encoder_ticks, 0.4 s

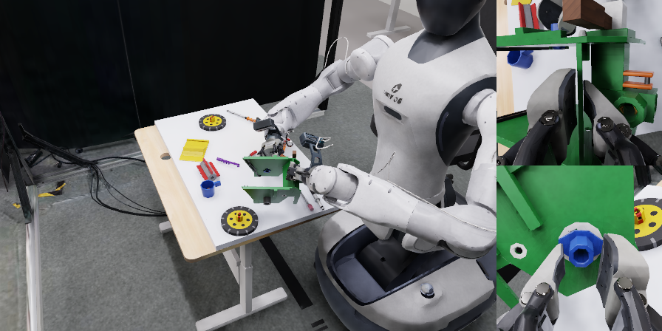R joints -113 -35 87 -100 -23 -43 5, 392 -216 137, 59 80 -5, 71 -56 -42, 27. L joints 42 -61 -19 -98 70 -35 -9, 366 -109 181, 3 -88 -47, -87 20 -44, 4. Camera 880 695 971, -32 -71 -63, -91 41 0
764,1647,3037,908,1785,1559,2101,27,2524,1349,1834,931,2845,1647,1948,4

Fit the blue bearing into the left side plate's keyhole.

761,1649,3040,906,1787,1558,2099,26,2524,1349,1834,931,2845,1646,1948,0
